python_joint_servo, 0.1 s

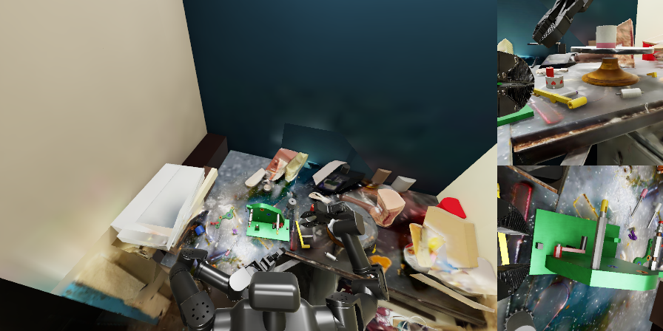R joints -32 -45 9 -105 6 32 93, 495 -248 151, 20 62 -76, 98 -10 17, 35. L joints -69 36 -118 -142 -35 62 -1, 347 -118 98, 59 -76 -26, -17 20 -96, 0. Camera -75 76 1192, 70 -1 -71, -2 -100 0
right.servo_j([-0.565, -0.794, 0.150, -1.838, 0.108, 0.558, 1.630])
right.gripper.move(0.035)
left.servo_j([-1.197, 0.625, -2.062, -2.474, -0.602, 1.078, -0.011])
left.gripper.move(0.000)

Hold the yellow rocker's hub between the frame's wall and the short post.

right.servo_j([-0.670, -0.866, 0.334, -1.741, 0.143, 0.482, 1.674])
right.gripper.move(0.034)
